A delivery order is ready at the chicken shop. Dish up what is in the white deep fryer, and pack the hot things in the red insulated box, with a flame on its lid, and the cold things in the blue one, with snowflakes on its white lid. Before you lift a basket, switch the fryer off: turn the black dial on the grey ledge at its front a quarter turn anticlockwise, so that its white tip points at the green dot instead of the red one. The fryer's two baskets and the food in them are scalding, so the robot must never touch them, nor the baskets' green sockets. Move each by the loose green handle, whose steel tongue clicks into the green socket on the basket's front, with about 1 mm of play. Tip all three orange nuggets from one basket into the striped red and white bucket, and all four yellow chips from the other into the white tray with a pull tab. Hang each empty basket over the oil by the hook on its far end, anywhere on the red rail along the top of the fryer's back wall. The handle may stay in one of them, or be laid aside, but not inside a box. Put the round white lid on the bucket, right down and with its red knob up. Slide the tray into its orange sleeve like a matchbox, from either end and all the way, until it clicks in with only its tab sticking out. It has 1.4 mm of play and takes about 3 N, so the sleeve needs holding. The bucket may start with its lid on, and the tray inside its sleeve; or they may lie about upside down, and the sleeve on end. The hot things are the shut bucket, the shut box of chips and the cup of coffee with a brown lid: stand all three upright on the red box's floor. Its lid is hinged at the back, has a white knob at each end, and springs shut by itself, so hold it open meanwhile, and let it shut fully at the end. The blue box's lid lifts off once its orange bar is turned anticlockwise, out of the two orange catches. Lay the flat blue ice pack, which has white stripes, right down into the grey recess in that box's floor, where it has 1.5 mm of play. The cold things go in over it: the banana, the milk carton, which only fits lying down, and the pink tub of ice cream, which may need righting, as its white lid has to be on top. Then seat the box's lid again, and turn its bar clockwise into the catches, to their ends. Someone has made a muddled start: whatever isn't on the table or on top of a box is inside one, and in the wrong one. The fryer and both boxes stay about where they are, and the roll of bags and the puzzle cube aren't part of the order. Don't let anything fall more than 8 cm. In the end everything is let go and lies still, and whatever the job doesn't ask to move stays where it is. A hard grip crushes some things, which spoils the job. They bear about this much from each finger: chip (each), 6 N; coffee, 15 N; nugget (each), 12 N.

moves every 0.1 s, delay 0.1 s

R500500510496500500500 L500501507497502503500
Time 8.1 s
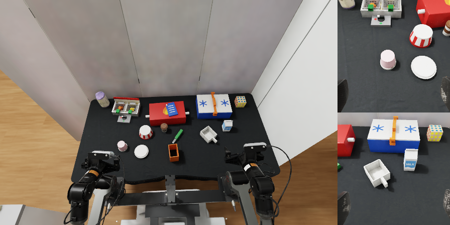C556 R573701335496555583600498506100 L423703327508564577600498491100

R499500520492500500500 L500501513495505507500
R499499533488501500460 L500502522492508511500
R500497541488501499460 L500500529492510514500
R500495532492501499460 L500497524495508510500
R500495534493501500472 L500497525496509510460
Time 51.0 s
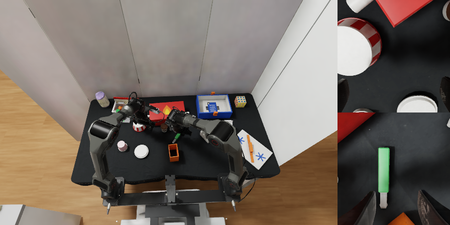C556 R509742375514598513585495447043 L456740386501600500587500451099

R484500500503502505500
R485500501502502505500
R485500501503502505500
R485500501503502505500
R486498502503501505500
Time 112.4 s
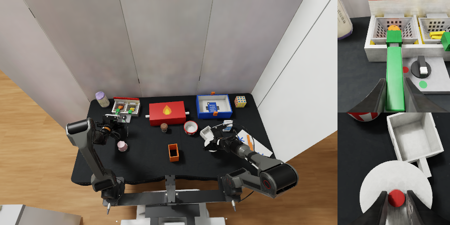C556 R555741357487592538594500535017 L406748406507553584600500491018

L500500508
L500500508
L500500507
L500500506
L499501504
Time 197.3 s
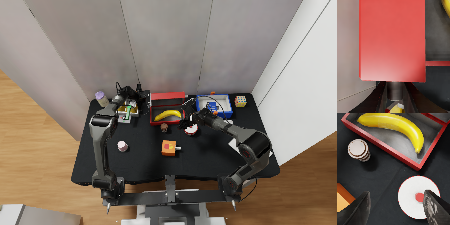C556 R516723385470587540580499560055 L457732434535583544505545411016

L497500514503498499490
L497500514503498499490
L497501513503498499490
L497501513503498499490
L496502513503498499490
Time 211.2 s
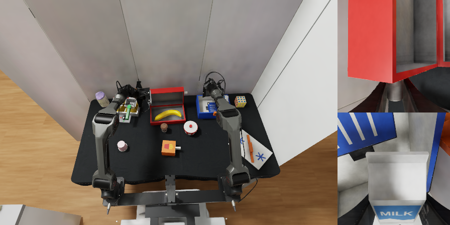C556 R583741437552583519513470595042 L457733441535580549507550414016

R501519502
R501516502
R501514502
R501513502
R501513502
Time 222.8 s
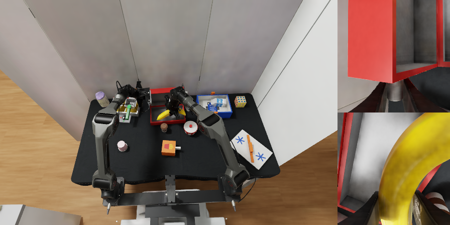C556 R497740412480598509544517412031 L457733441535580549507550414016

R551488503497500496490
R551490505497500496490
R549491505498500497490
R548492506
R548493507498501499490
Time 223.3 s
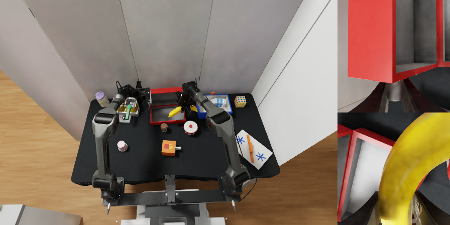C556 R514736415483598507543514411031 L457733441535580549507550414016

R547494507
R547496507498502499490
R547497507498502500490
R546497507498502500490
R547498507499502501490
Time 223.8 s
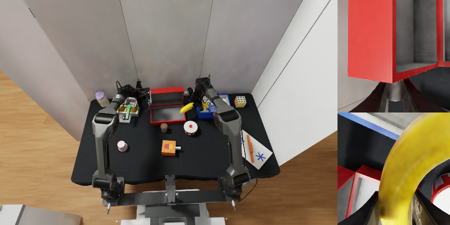C556 R532734420484598507541513410031 L457733441535580549507550414016

R547499507499503501490
R546500507499503501490
R546503506498503501490
R543505505498502501490
R538506504498501501490
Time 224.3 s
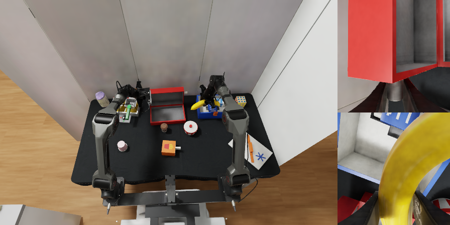C556 R552734424482598509535515408031 L457733441535580549507550414016

R531506502497501501490
R524509502497501501490
R519510501497500501490
R516510501497500501490
R514509500
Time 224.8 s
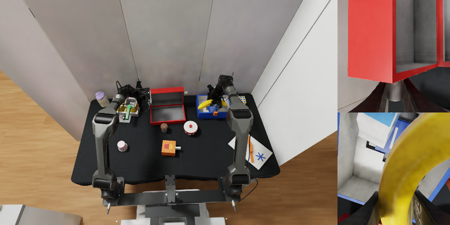C556 R561737426481598508533514407031 L457733441535580549507550414016

R513507500
R512506500
R511506500498500501490
R511506500
R510506500
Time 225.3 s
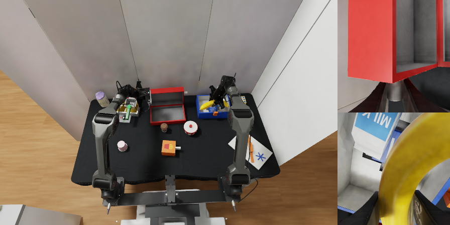C556 R564739426480598508533514407031 L457733441535580549507550414016

R508504500
R506503500
R505501499
R504501499
R504501499
R505501499
R504501499
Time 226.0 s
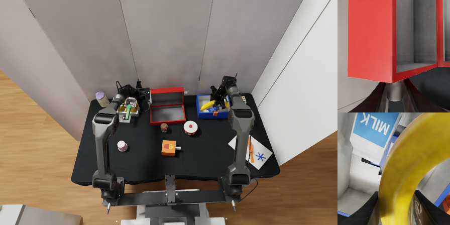C556 R565740426480598507533514407031 L457733441535580549507550414016

R502501499
hold
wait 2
R499506501
R498512502
R498520502
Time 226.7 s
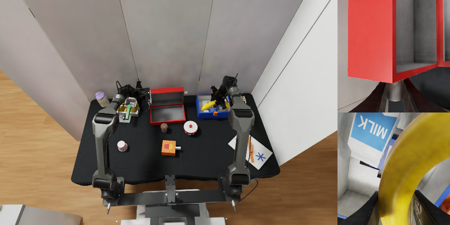C556 R566742426480598506533512406031 L457733441535580549507550414016

R498523503
R498520502
R499518503
R499516502
R499515502
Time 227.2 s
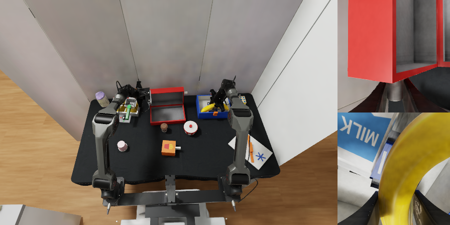C556 R566748426479598504533511406031 L457733441535580549507550414016

R499514502
R499511502
R499510502
R499511502
R499512501
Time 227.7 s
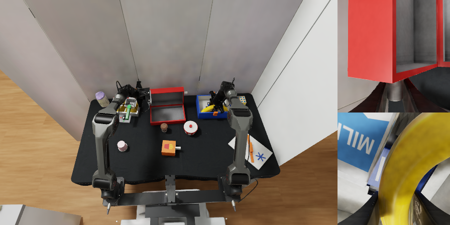C556 R566753426479598504533511406031 L457733441535580549507550414016

R499510501
R499506501
R499503502
R499502501
R499502501
R499503501
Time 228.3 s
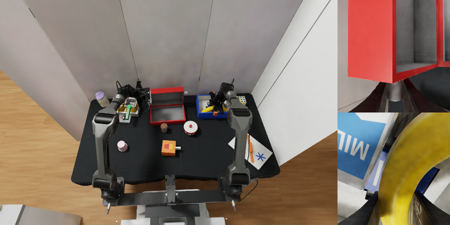C556 R566755426479598504533511406031 L457733441535580549507550414016

R499502501
hold
hold
hold
hold
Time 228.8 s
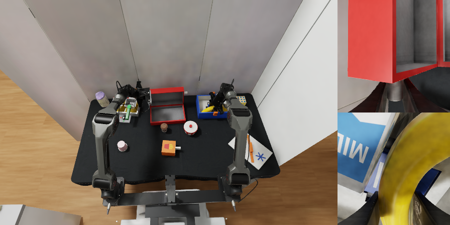C556 R566755426480598505533512406031 L457733441535580549507550414016

R500500500500500500514
R500500500500500500509
R500499500500500500506
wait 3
R501496500
R502493500
R502490499
R502487500
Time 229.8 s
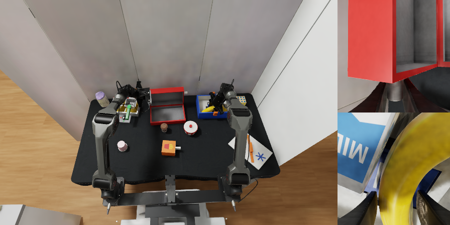C556 R566755426480598506533512406040 L457733441535580549507550414016

R502485500
R503485500
R504485500
R504486499
R505486499
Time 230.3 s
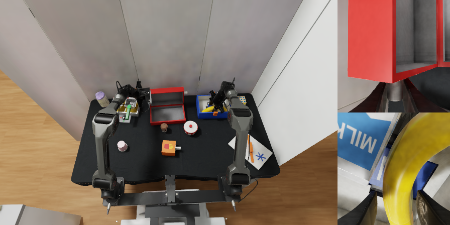C556 R566751426479598506533513407040 L457733441535580549507550414016

R505486499
R505485499
R505485499
R505485499
R506485499
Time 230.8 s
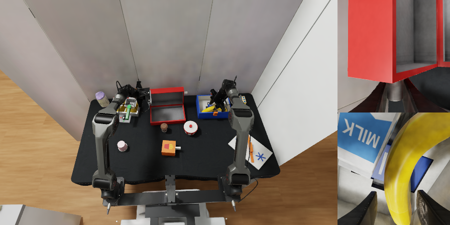C556 R567746426479598506534513407040 L457733441535580549507550414016

R505486500502500499500
R504486502503499499500
R503486503504498499500
R502488503504497499500
R501489504505496498500
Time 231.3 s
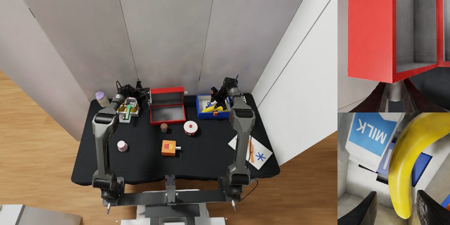C556 R567742426479597508535515408040 L457733441535580549507550414016

R500489504506496498500
R498490505507495498500
R498490505508495499500
R496491505508494498500
R494491505508494498500
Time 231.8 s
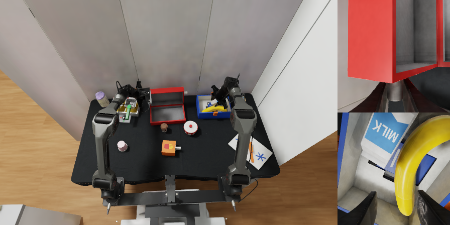C556 R567738428480597516541523412040 L457733441535580549507550414016

R490489505511492498500
R486487505514490498500
R480486502517488497540
R476485500520487496540
R474487495521486495540
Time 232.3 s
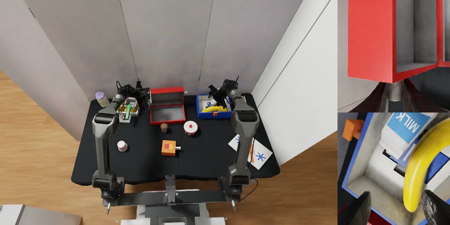C556 R563735428479594528551535422063 L457733441535580549507550414016

R473489491521485494527
R474492486521485493514
R474494482521485492500
R475497477521486490500
R476499474520487489500
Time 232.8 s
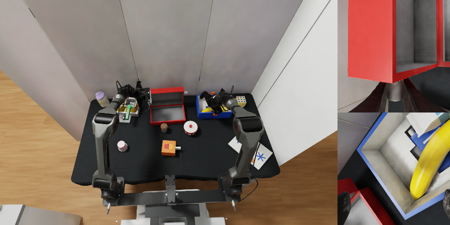C556 R552732420478585548569548446099 L457733441535580549507550414016

R477500472520487488500
R478501471520487488500
R480502469519487487500
R481502468518488486500
R487499480513492490500
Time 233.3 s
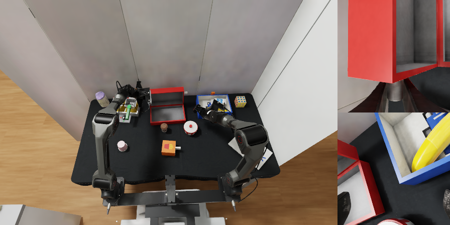C556 R543735405479574564585546474099 L457733441535580549507550414016

R490500480513493489500
R488501475514492487500
R486503468516489484500
R486504466516488483500
R488503468515488484500
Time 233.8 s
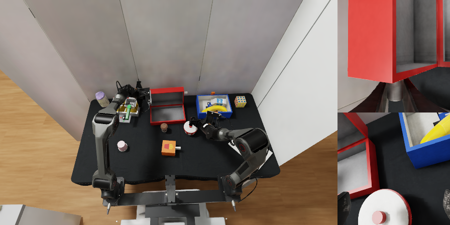C556 R537738391482564574595532495099 L457733441535580549507550414016

R489502472514488485500
R492501481510491489500
R493502485509492490500
R494504486507493490500
R494505487507493490500
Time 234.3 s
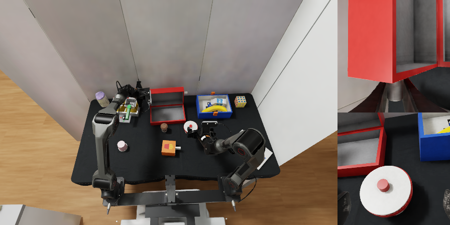C556 R534738382480556580598517512099 L457733441535580549507550414016

R495505489506494492500
R497503493504496495500
R497504496504496495500
R496505497503496494500
R495507497504495494500
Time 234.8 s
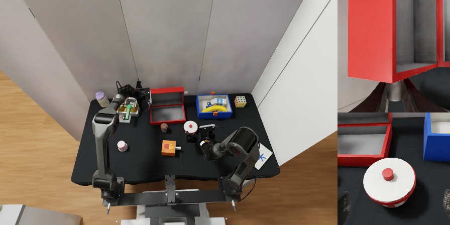C556 R533740378480553582598506520099 L457733441535580549507550414016

R494507497504494494500
R494507497504494494500
R494504498503496496500
R495502499502497498500
R497500500
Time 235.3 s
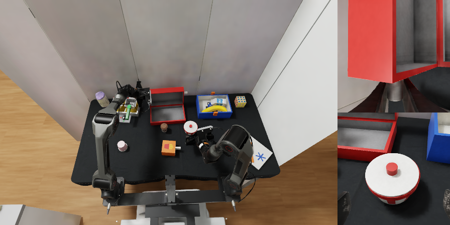C556 R532743377479551583597500525099 L457733441535580549507550414016

hold
R498501500
R498501500
hold
hold
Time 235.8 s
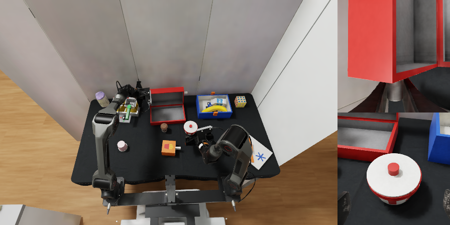C556 R531743377478551583597499526099 L457733441535580549507550414016

hold
hold
hold
R497506512
R494511522
R493509522
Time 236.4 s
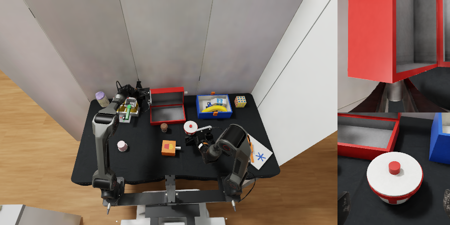C556 R531745379478552583596497527099 L457733441535580549507550414016

R492507522502500501500
R493506521
R494506520
R495504518
R496502514
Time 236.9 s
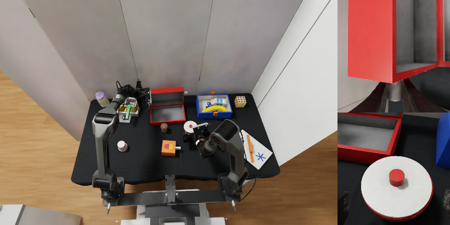C556 R528749386478551583596497528099 L457733441535580549507550414016

R497501513
R497501512
R497502512
R497502511
R497502511
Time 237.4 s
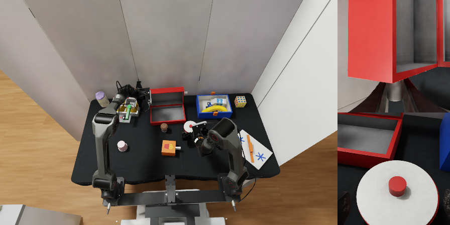C556 R527751389478551583596497528099 L457733441535580549507550414016

R497500509
R498499507
R499498505
R499498504
R499498504
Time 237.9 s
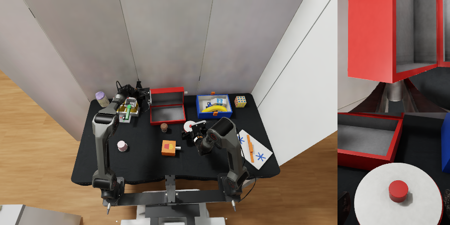C556 R526752391478551583596497528099 L457733441535580549507550414016

R499498504
R500499503
hold
hold
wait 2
R500500500500500500460
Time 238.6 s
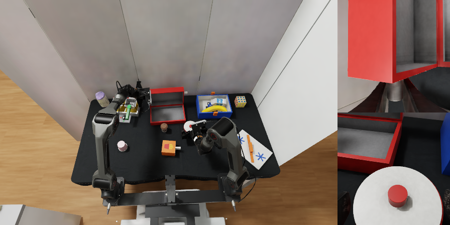C556 R526751392478550584596498527099 L457733441535580549507550414016

R499500500500500500460
R499500500500500500460
R499500500500500500460
R500500500500500500460
R498486500500499500490
